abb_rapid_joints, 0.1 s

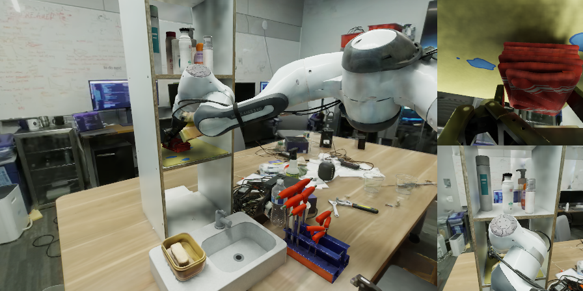R joints -36 63 67 -77 -89 135 39, 868 86 362, 64 -5 -77, -8 99 -13, 68. Camera 73 432 596, 79 -55 -28, -57 -82 0
MoveAbsJ [-35.6,63.4,66.7,-76.9,-88.7,134.6,39.2], vmax, fine, tool0;
g_MoveTo 67.8;

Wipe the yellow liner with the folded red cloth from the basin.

MoveAbsJ [-36.5,64.4,64.7,-76.6,-89.0,132.8,40.5], vmax, fine, tool0;
g_MoveTo 27.4;
